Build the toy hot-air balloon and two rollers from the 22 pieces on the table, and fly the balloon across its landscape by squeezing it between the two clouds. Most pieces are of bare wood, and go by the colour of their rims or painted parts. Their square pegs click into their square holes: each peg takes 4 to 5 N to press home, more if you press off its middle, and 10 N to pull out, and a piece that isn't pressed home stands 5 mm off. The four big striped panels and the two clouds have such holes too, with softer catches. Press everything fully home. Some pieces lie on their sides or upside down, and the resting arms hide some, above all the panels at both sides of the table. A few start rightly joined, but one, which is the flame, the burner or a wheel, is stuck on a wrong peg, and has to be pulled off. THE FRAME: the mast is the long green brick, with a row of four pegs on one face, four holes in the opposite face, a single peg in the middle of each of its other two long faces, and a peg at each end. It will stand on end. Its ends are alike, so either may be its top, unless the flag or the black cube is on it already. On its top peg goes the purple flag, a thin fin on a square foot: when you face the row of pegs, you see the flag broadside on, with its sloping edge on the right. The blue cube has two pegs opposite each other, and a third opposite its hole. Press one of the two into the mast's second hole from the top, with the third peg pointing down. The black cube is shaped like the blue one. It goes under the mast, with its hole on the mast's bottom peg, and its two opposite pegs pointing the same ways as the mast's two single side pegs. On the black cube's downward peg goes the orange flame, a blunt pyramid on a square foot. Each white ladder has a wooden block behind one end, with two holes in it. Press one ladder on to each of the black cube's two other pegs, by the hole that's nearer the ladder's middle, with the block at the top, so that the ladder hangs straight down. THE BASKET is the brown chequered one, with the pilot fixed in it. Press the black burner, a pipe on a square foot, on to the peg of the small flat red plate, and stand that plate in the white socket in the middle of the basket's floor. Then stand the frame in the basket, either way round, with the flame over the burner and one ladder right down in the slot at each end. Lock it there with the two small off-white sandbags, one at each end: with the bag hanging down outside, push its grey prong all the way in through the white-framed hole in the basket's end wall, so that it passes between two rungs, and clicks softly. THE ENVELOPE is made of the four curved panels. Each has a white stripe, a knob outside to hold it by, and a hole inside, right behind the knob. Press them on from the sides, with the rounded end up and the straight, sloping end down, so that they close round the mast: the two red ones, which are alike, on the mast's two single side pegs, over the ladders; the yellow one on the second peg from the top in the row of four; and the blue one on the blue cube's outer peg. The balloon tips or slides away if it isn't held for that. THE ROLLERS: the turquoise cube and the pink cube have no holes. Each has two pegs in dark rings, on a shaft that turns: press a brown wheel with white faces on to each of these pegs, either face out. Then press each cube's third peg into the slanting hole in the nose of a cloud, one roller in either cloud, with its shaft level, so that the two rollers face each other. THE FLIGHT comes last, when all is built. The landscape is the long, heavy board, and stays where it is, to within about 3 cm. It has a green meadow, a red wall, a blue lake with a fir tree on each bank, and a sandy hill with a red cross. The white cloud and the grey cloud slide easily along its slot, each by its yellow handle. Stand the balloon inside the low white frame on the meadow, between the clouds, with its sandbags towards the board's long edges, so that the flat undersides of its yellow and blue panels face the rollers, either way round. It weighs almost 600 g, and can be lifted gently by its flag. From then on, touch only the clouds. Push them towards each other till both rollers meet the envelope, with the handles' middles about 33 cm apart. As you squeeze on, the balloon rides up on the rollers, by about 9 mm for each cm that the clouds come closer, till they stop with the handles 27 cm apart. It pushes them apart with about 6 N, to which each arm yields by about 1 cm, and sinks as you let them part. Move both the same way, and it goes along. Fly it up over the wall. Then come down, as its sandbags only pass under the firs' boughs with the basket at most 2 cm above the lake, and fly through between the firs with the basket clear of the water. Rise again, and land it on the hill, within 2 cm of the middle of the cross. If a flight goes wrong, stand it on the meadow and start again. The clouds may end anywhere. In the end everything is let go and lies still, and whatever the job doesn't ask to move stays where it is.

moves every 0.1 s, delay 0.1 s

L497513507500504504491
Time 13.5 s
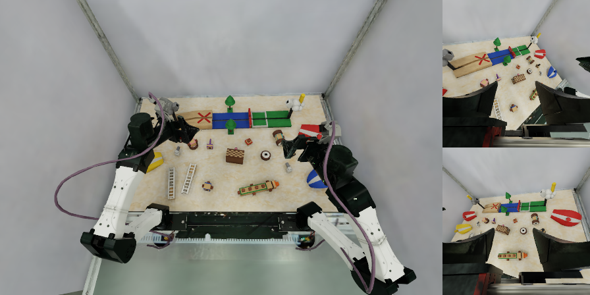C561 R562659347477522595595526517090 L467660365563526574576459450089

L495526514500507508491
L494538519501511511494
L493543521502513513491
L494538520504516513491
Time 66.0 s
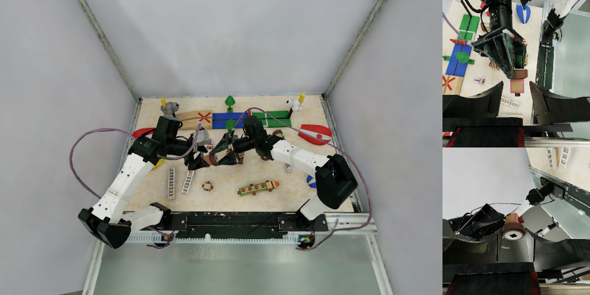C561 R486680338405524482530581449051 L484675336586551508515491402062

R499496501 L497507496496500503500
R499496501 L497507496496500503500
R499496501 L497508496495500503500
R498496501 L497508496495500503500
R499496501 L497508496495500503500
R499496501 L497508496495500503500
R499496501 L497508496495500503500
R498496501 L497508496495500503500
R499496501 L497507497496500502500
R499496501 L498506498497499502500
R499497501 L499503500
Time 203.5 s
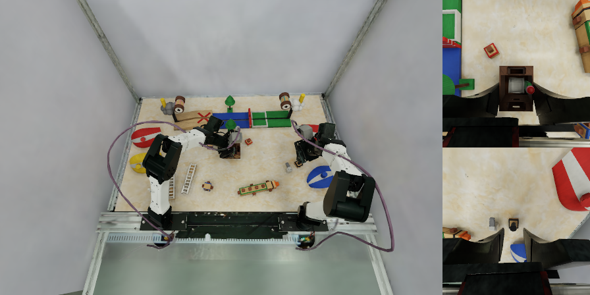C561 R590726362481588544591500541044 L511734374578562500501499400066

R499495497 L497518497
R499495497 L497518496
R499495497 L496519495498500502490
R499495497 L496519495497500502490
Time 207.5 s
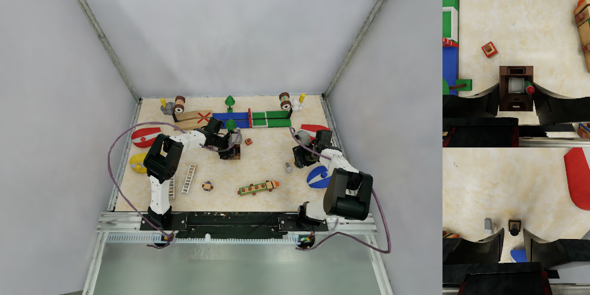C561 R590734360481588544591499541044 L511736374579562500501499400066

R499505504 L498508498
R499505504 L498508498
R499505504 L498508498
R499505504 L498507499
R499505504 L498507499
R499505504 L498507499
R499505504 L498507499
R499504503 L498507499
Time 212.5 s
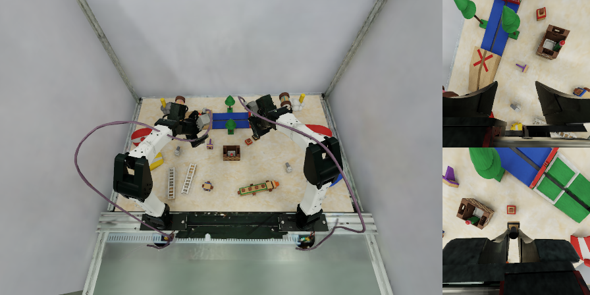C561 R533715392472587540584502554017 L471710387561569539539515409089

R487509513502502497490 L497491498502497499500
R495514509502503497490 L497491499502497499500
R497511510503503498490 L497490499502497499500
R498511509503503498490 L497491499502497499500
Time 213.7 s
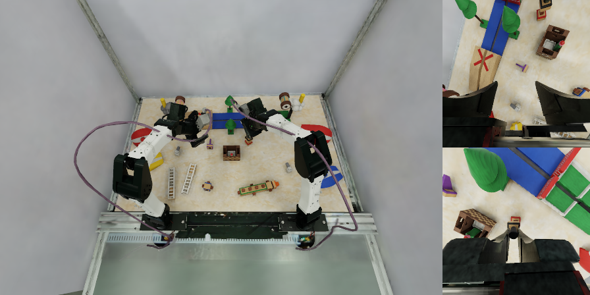C561 R529725395472588539584502554017 L471709387561569539540516410089

R502502504502502497490 L498495500
R502500505502502498490 L498495500
R502500504502502498490 L498495500
R502500504502502498490 L498495500
R502500504502502498490 L498495500
R502500504502502498490 L499495500
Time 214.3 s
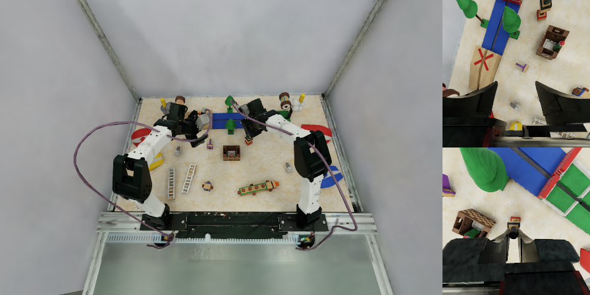C561 R529726395472588539584502554017 L471709387561569540541515410089

R502500504502502498490 L499495501
R502500504502502498490 L499497501
R501501502 L500499502
hold
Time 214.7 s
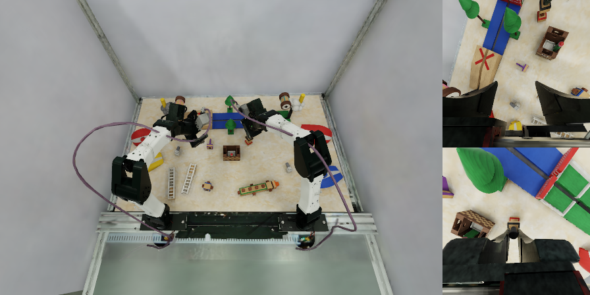C561 R530725396474587541585500553017 L470708386561568541542516411089

L500499502
L500499502
L500499502
L500499502
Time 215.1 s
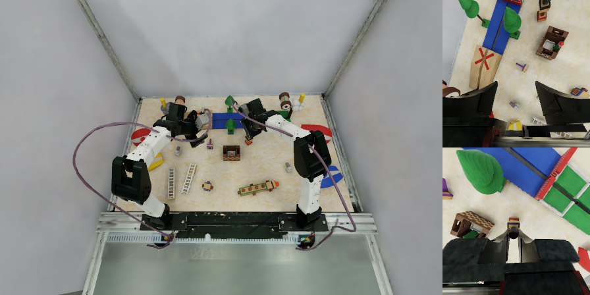C561 R529726396475587542585500552017 L470708386561568541542516411089

L500499502
L500499502
L500499502
hold
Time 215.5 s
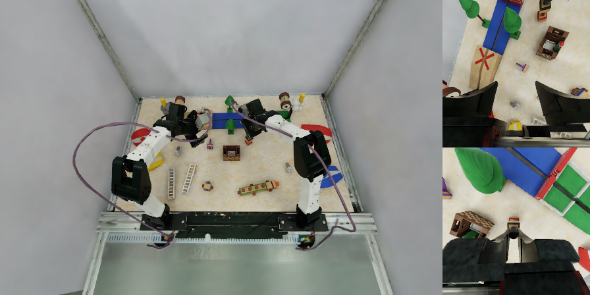C561 R529726396475587542585500552017 L470708387561568541542516411089

hold
hold
hold
hold
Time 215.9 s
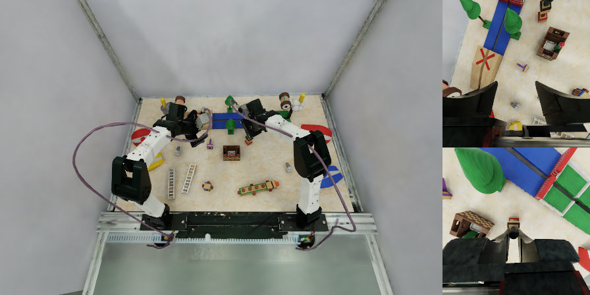C561 R530726396475587542585500552017 L470708387561568541542517411089

R500501500
R500503500501500499490
R500504500
R500505500
R500503501
R500502503
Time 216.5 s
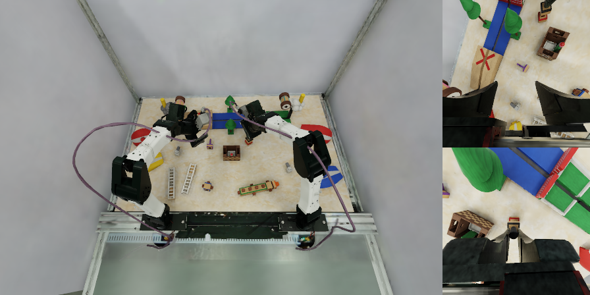C561 R529727396476588542585499552017 L470708387561568541542517411089

R500503502
R500503502
R500504501
R500503501
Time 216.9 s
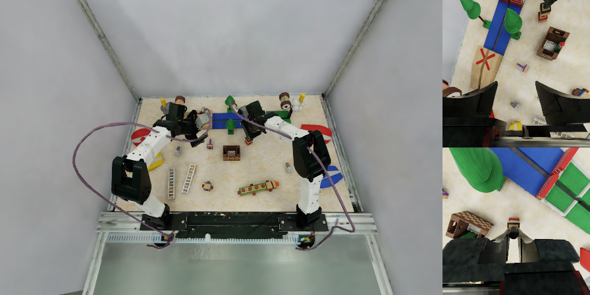C561 R529728396476587542585499552017 L470708387561568541542517411089

R500502501
hold
hold
hold
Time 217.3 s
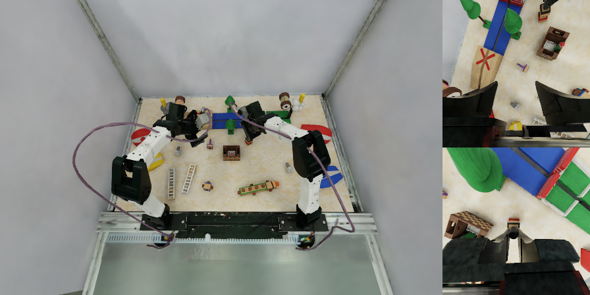C561 R529729396476587542585498552017 L470708387561568541542517411089

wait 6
R501503500
R501506500499500500490
R501507499
R501508499498500499490
R501508499
R501505499
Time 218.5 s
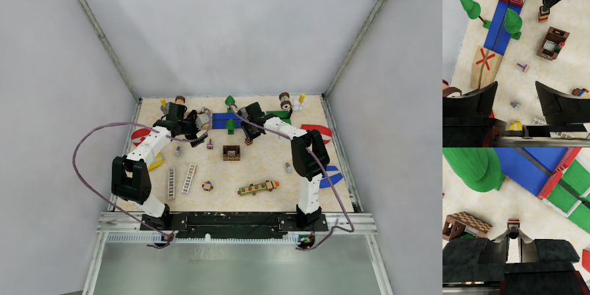C561 R529731396476588541585499552017 L470708387561568541542517411089

R501504499
R501504499
R501504499
R501504499
R501504499
R501504499
R501504499
R501503499
R501503499
R501502499
R501502499
R501502499
R501502499
R501502499
R500502499
R501502499
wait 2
R501504498498500500490
R502507497
R503512496497500499490
R504515494497499499490
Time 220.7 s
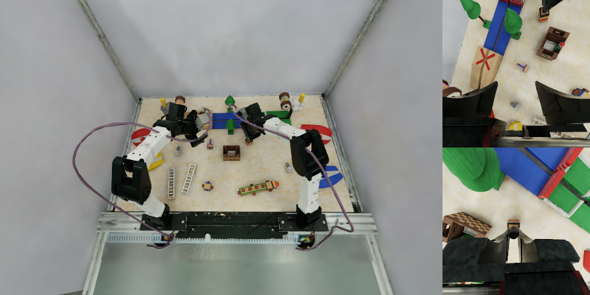C561 R529732396476588541585499552017 L470708387561568541542517411089

R505521491496499498490
R506526489494499497490
R507532486492499496490
R509538484490500495490
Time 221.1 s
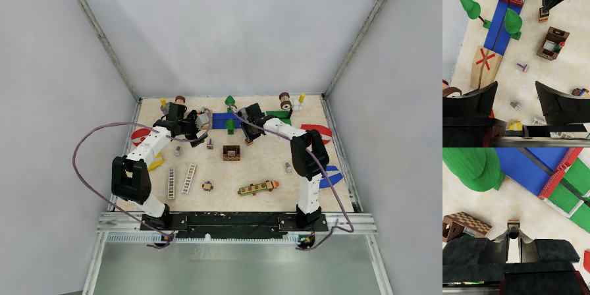C561 R529732396476588542585499552017 L470708387561568541542517411089

R509537484491499495490
R509537484491499495490
R506525489494499497490
R503513494497499499490
R501505498499499500490
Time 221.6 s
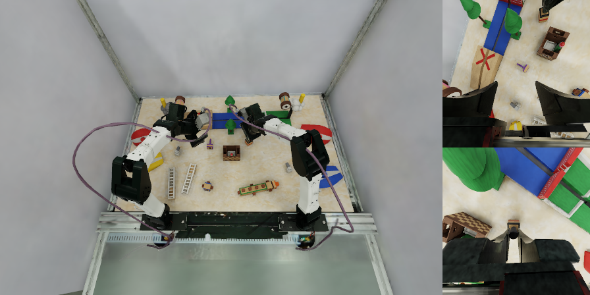C561 R529732396476587542585499552017 L470708387561568541542517411089

R499498501500499501490
R499498501
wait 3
R499488501 L486493500501494501500
R499477500 L472487501503488502500
R500476501 L473486500503488502500
R500466501 L468482501504486502500
R499456503 L467482501504484502500
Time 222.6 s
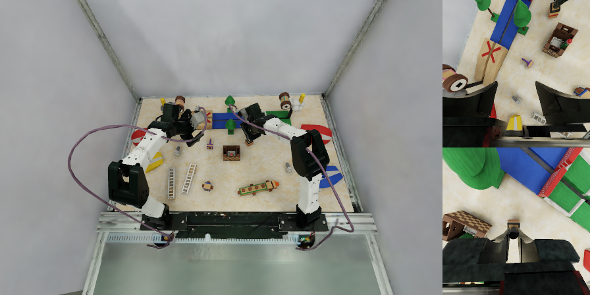C561 R530732395477589540585499552017 L463704388555567550551521417089

R497456505503500502490 L473490500502487502500
R495447504504505502490 L469489500502485502500
R493439499504510502490 L469487501503485502500
R493439499505511502490 L472490501502487502500
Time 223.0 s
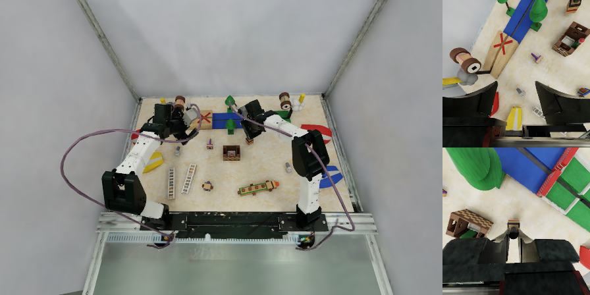C561 R530726395479590538587499550017 L454699388546565560562525425089

R483440491506514502490 L481494500501491502500
R477444482506517502490 L492498500500495501500
R476447480505517503490 L499502500
R472445479506519503490 L500502500
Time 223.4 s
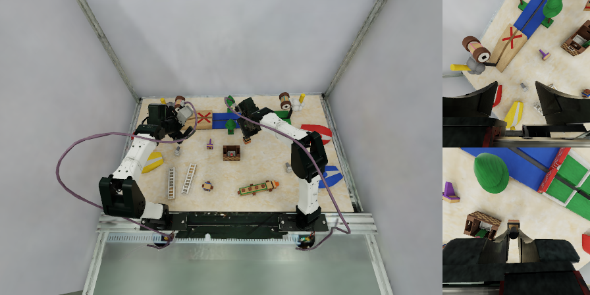C561 R523720390485590540591497541017 L449697389541565564567527431089

R473444481507522504490
R479446484507521503490 L501502500
R478449481507522503490
R479453479506523502490 L501502500
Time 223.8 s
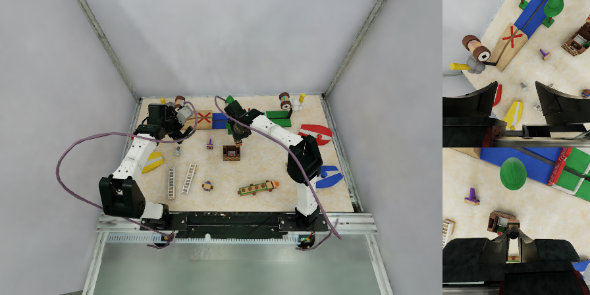C561 R513713384490589544596497527017 L448697389540565564567527431089

R482458481505522502490 L501502500
R489477486504519501490 L501502500
R499497491502516500490
R507508496501514498490
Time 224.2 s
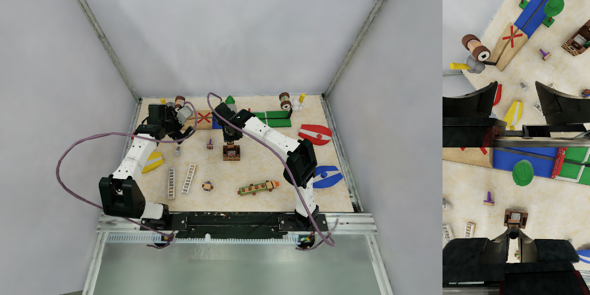C561 R505706378495588548599500512017 L448698389540565564568526431089

R508508498501510498490
R507506501502507499490
R504502502503505500490
R502499503504503501490
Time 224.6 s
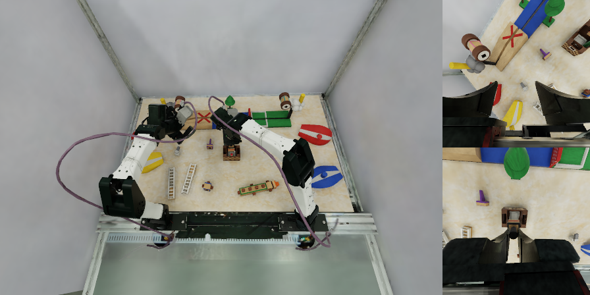C561 R507713377500589546600497505017 L448698389540565564568526431089

R502497504505503501490
R502496504505502501490
R502495505505502501490
R501492505505502501490
